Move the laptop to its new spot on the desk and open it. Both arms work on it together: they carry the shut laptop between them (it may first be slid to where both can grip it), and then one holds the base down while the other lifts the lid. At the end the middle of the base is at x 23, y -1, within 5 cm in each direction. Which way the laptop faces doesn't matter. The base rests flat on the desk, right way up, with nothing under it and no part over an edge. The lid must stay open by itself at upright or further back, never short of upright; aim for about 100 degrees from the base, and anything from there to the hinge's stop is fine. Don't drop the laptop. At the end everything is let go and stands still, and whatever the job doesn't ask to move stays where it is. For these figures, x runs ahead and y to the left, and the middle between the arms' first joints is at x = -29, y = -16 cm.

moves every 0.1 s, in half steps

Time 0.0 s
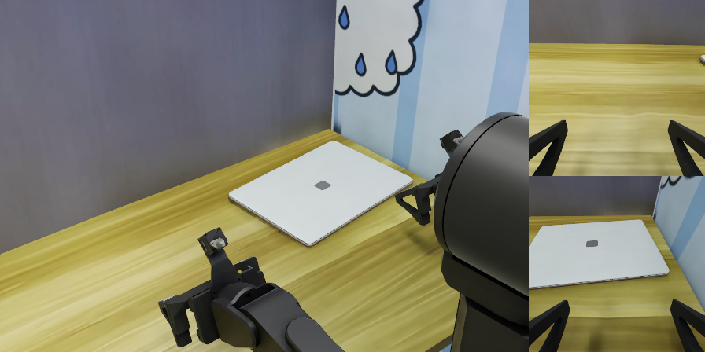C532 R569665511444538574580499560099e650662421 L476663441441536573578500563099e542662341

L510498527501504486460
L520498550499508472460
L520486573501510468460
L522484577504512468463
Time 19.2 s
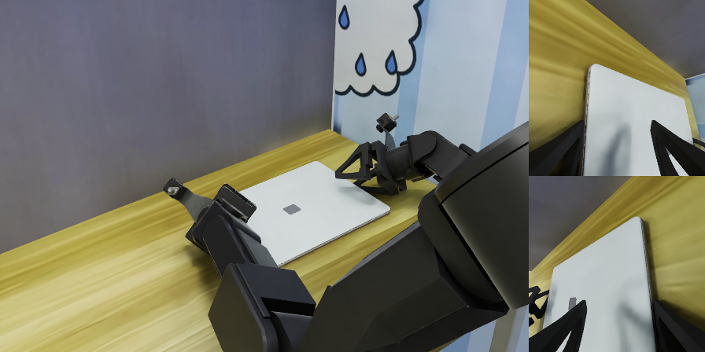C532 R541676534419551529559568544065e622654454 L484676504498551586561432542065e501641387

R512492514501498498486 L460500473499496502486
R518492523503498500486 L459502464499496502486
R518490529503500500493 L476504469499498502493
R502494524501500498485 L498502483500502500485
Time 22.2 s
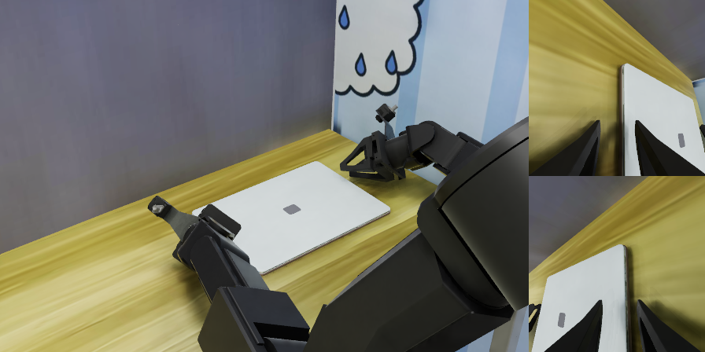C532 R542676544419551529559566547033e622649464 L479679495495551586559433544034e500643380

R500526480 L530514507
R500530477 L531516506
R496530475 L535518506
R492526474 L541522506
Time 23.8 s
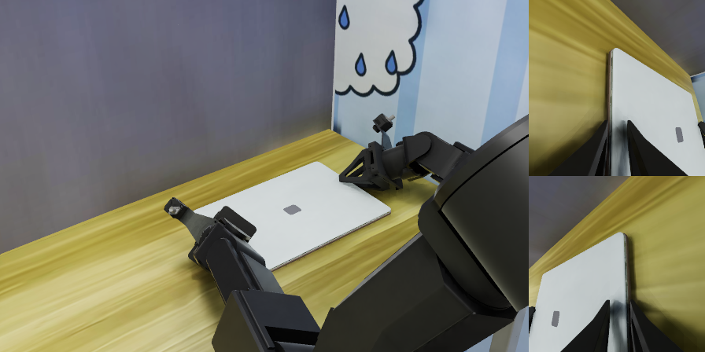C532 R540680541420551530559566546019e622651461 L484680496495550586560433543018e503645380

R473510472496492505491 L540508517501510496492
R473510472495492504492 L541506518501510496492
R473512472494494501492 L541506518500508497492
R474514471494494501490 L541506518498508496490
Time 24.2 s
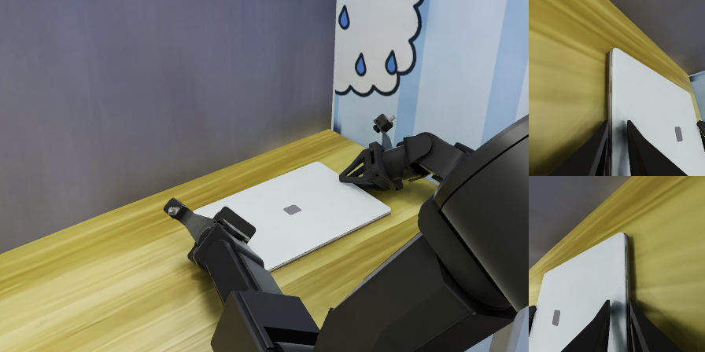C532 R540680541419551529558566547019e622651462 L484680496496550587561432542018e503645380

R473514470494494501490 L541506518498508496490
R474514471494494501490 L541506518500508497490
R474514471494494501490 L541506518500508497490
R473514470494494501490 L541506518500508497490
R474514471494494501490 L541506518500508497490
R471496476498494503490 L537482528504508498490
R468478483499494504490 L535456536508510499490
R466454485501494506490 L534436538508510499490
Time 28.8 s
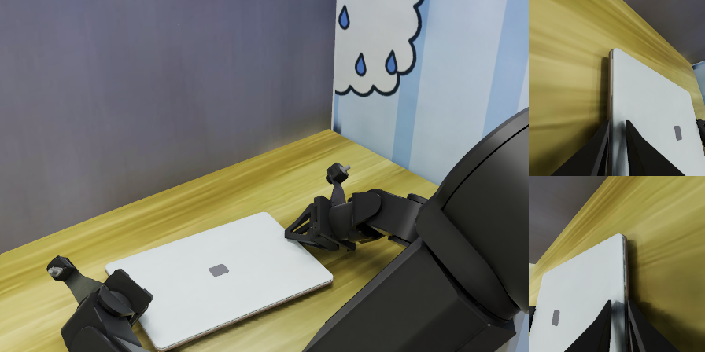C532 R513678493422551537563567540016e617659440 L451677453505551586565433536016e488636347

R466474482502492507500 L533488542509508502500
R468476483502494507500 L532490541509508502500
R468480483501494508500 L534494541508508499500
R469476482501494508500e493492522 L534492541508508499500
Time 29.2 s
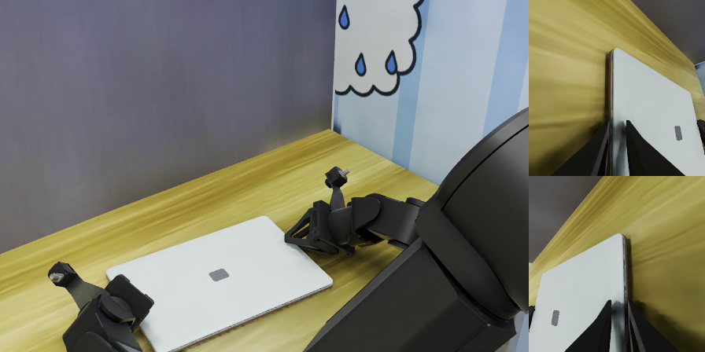C532 R512680493423551537563567539015e618659441 L451679453505551586564433536016e489636348

R473476482500494507500e496492525 L531488538507508500500
R478480486503492502500 L529490534506506499500
R482484487500496503500 L526492532504506501500
R484490488 L524496528503506500500
R487492490499498502500 L522498527
R488492489e499496512 L522498527
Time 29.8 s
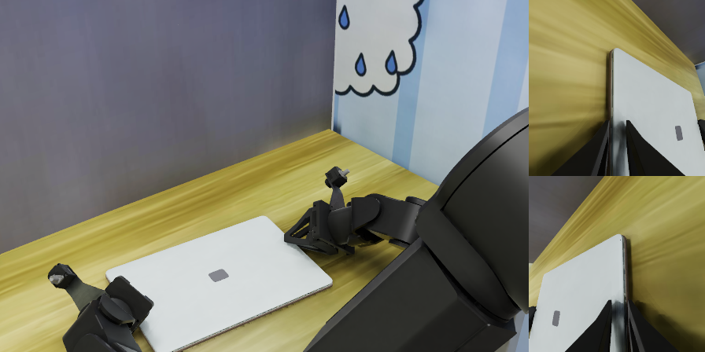C532 R512680493423551537563567539015e619658444 L451680453505551586564433536016e489636348

R486492489e498496513 L522496527e511512518
R484490485500494503500 L522496527e511512518
R487492488 L522498527
R486490489 L522496527
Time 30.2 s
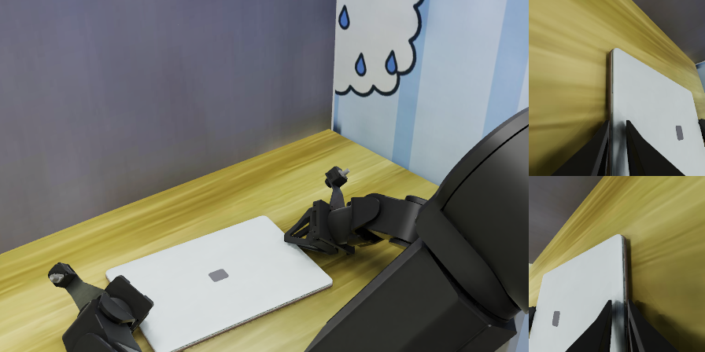C532 R512680493423552537563566540015e619658445 L451680453505551586565433536016e489637348

R487492488 L522498527
R486492489 L522498527
R486492489 L521496526
R493490502500500503514 L507494520501500498514
R501486516502502501505 L494490515500498500500
R508488526500502500500 L484488511
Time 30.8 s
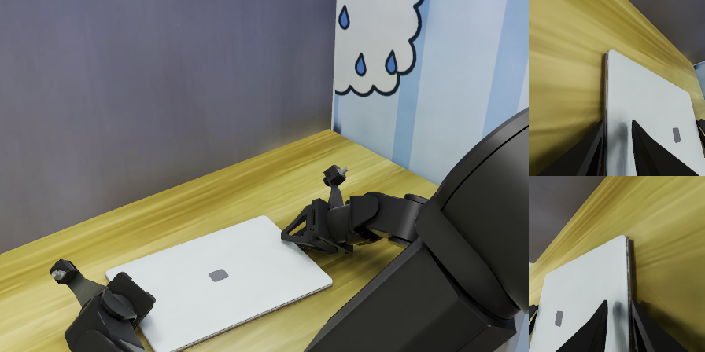C532 R512679493422552536563567540022e619657446 L452679455506551586565433536028e489637349

R516494535498504499500 L472492497497498500492
R538484523498504496500 L467484470493500500492
R560478510497506490500e543502510 L468476449489504502495
R568480486499506492489e552508494 L479476432488504506489
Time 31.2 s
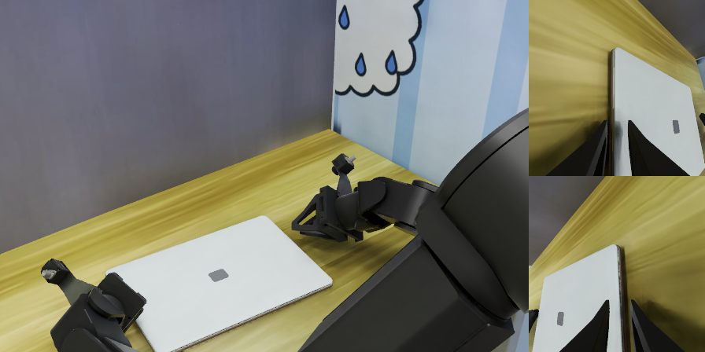C532 R517675496425555536566565537017e622657448 L449677450508555583565434537017e487635347

R560496463499502492489 L494486431489504504489
R538512459495500494495 L513504452492506501495
R531510468496500495500 L513508462493504502500
R532506481498504493500 L510498467493504502500
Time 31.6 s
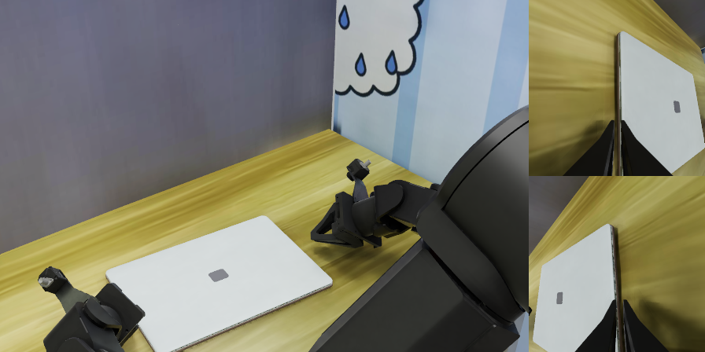C532 R523675489427559534569563536007e627658446 L452677442511559580567437538006e487633339

R532506477498504493500 L506502459492504501500
R527514478498502493500 L500502467
R522514481 L502502477
R518514489 L504504481
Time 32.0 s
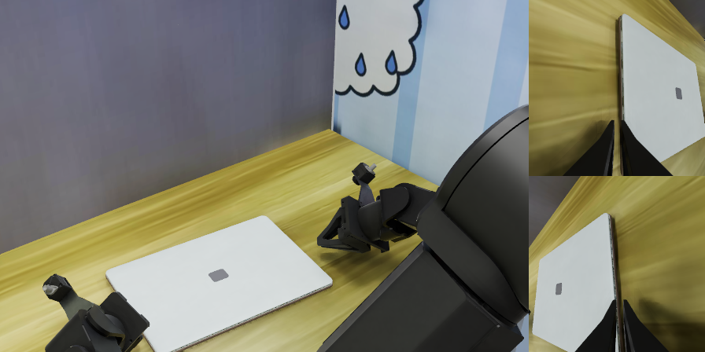C532 R525676485429561534570562535007e629659444 L454678437513561578568438538006e488633335

R520518487 L503506480
R521520486 L498504479
R520516487 L497502480
R518514486 L498504479
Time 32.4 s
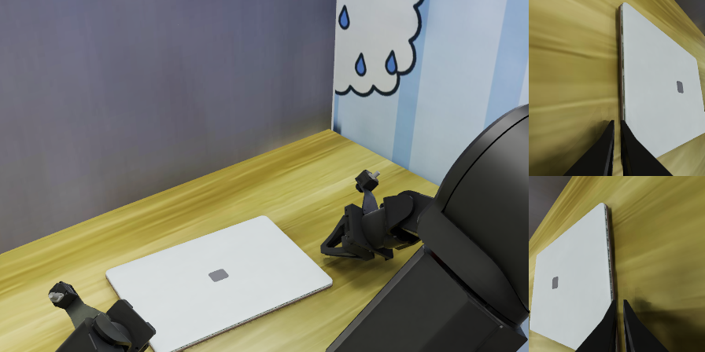C532 R526678482429562533570562535007e630660442 L456679435513561578568437538006e489633333

R517512490 L498504483
R515510494 L494502485
R513508500 L490496490
R512506501 L489496492
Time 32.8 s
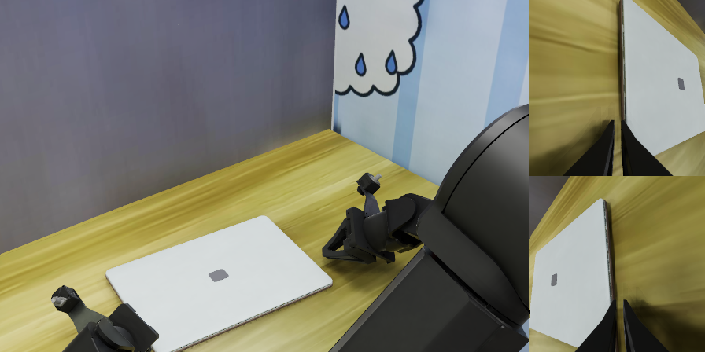C532 R527678481429562533571562535007e631660441 L457680434513562578568437538006e489633332

R512506501 L489496492
R510506500 L492500491
R509506502 L496502495
R505502504
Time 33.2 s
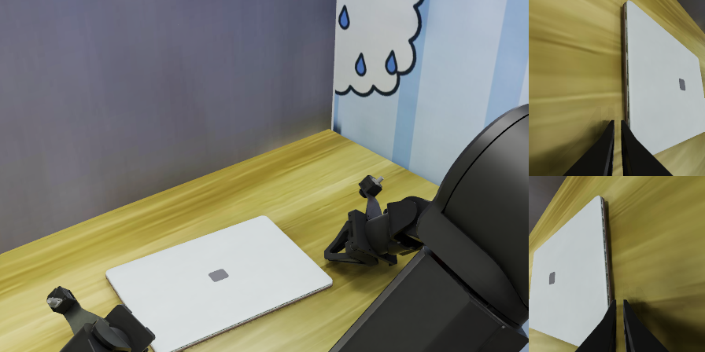C532 R528679480429562534571562535007e631660440 L456679433512562578568438539006e489633331

R503500502
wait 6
R501506488 L501500496
R504512475500504500500 L503500492499498502500
R501514468 L506504492
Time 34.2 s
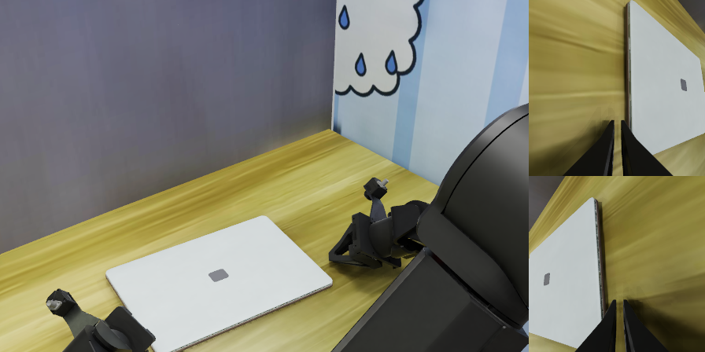C532 R530681480431563537573560533007e633661438 L456680432511562578567438540006e490633330

R494512468 L511506496
R483504472 L510508497
R484506468 L513508500
R482508467 L513506502
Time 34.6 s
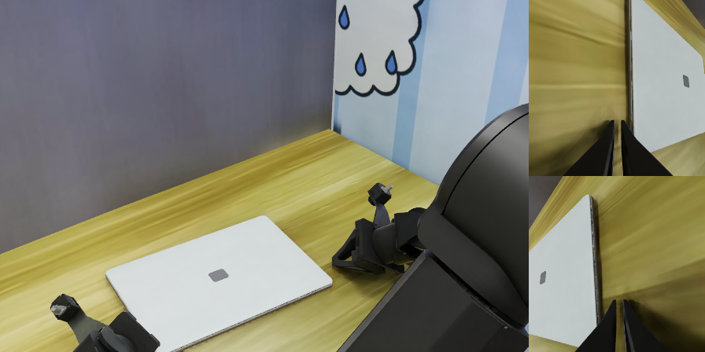C532 R531681479432562539573560533007e633661436 L457681431510562578568438540007e490633329

R481506466496496502500 L514504505
R479504464496496502500 L514502508
R479504462 L518502509
R477504460494496501500 L522502511
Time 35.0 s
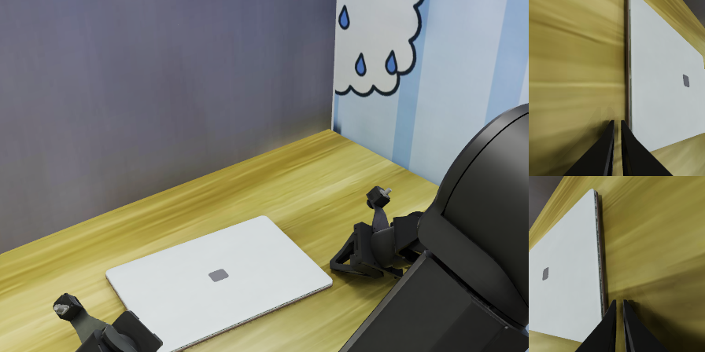C532 R530681477431561538572560534007e633662435 L458681432510563577568439541007e491633329

R476502462494496501500e485500496 L525502514
R478502466e489500502 L523504512
R477498470495494504500 L525504514502504497500
R477494478496492505500 L525504514502506497500
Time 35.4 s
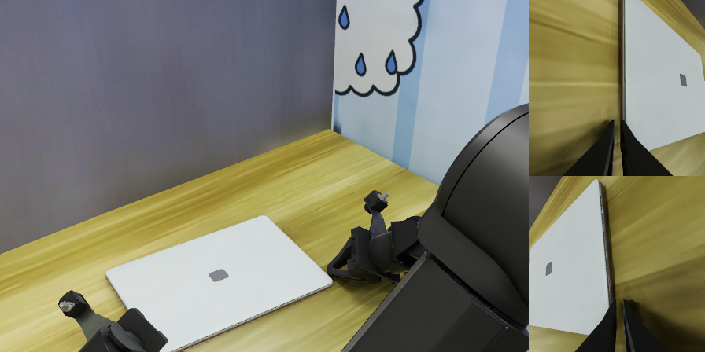C532 R528681473430561537572561533007e632662435 L459680433510562578568439540007e491634329

R476492479496492505500 L528504516504506495500
R476490482498494503500 L527502518505506496500
R478492483498494503500 L525504516502506497500
R479494482498494503500 L524504515502506497500
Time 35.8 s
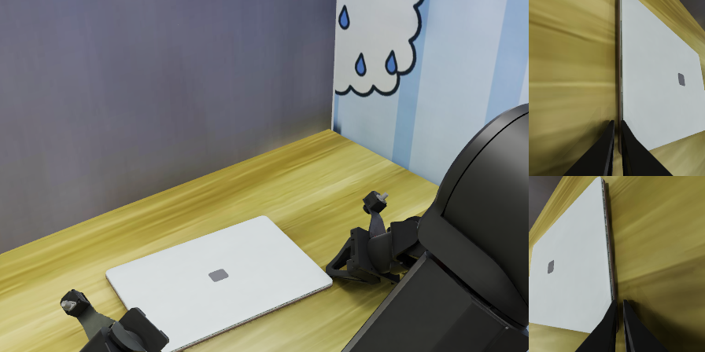C532 R528681473430561537571562534007e632662435 L460680433510562578568439539007e491634329

R480496480498494503500 L524504515502506497500
R480496480498494503500 L524504515502506497500
R480494480498494503500 L524504515502506497500
R479494482498494503500 L524504515502506497500
R479494482498494503500 L524504515502506497500
R479494482498494503500 L524504515502504497500
R480496480496494502500 L524504515502504497500
R470486480496492505500 L532498524504508495500
R458474479497490508500 L540490533506510495500
R458468479498490509500 L538484533508510496500
R456460479500490510500 L538478533507510498500
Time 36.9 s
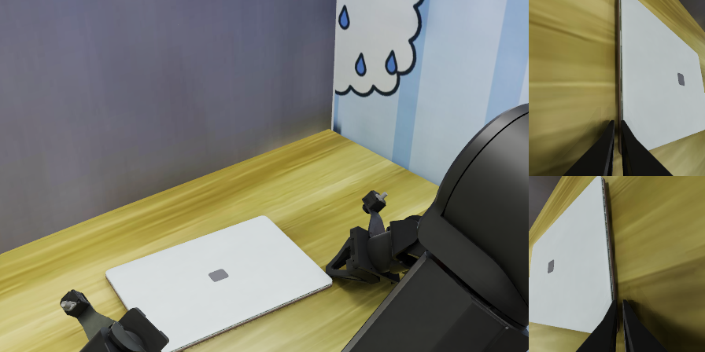C532 R528681473430562536571562534006e632662435 L460680433511562578568438539007e491634329

R458454479500492510500 L538472533507510498500
R458448479500492510500 L538464533507510498500
R459438482500492510500e472494524 L536454535510510497500
R459430482502490511500e471492526 L536446535511512498500
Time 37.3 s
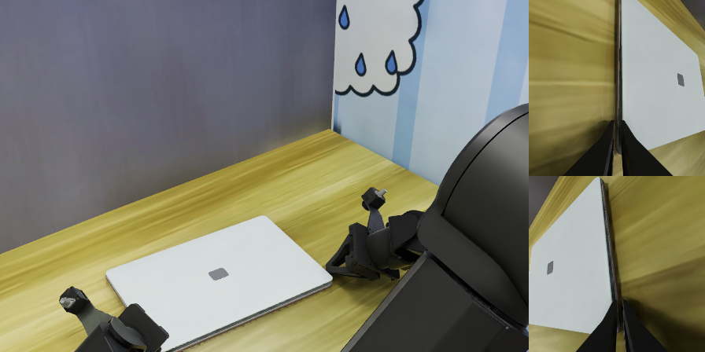C532 R528679473431563535572561532006e631661437 L460678433511562577567438540007e491633328

R458426483503488512500 L534442535512512501500
R461424488503492512500 L526446532509510502500
R460422490506492512500 L523444532507508500500
R462420491506492512500 L521442536509508502500
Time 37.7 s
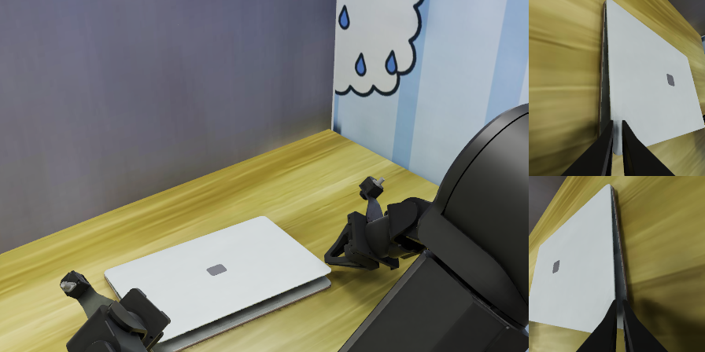C532 R526673472430563533571562534006e629660440 L462672435513562578568438538008e490632328

R462430491505492514500 L522452534510510503500
R480462500501500508500 L508474523504504501500
R491490498 L505488514
R490490497 L505488514
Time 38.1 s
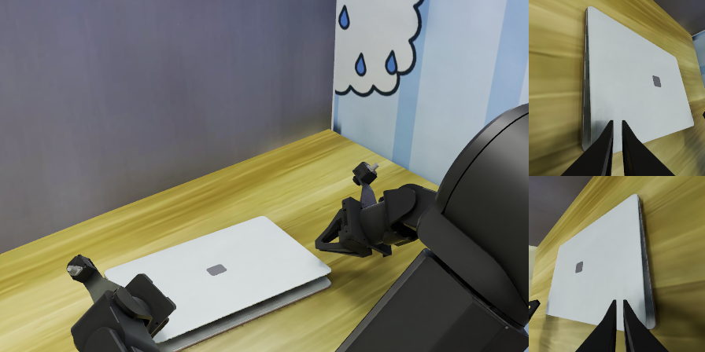C532 R523667472427560532568564537006e627660442 L463669436514560578569437536008e490632328

R490490497 L506486515
R491490496 L505488514
R494492498 L505490514
R497494500 L506496509
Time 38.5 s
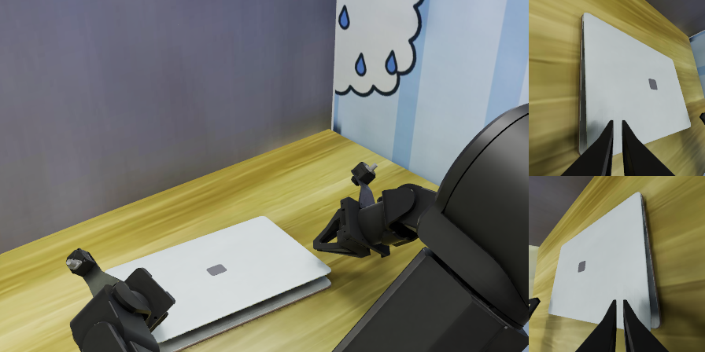C532 R522667471426559532567564536006e626660441 L463667438514559579569437535008e490632329

R496496502 L506502505
R497496500 L503502502
R497496500
R499496502
R499496502
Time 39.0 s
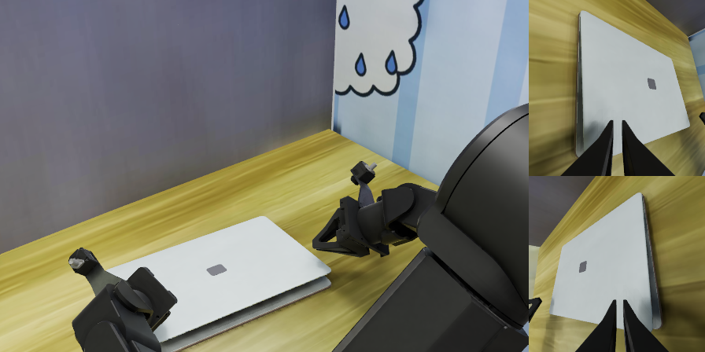C532 R522666471426559532567565536006e626660441 L464667438515559579569437535008e490632329

hold
hold
hold
R526498512501504496494 L478500479497496500492
R550496523500508493494 L457498458494492501492
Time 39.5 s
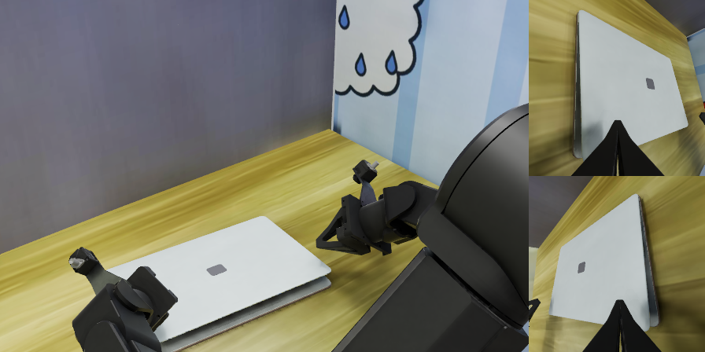C532 R523665472427560533568564534000e626660442 L464666438515559579569436534000e489632329

R561494528503508492500 L442496441490490503500
R549528524503506492500 L446516449492490504500
R528548513 L469542464494492501500
R518566499495500494500 L491558478495496496500
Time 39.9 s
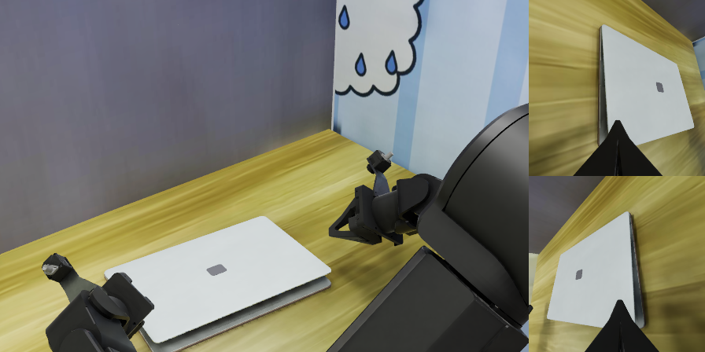C532 R528665475427559536569563535000e630660443 L456666433512560579569438537000e488629327

R520572497494502491500 L499556482494496498500
R519558502496502492500 L498548483494496498500
R517550500496502492500 L502542484
R517546500498502493500 L500540483494498498500
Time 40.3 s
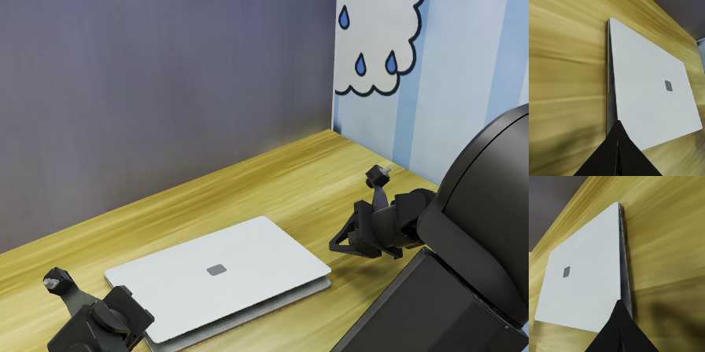C532 R528671476428559536570563535000e632660441 L456671433511560579569438538000e489631328

R517544498496502495500 L502538484
R515544494495502494500 L502536487
R510542493495500494500 L506534489
R506538492496500495500 L510534490
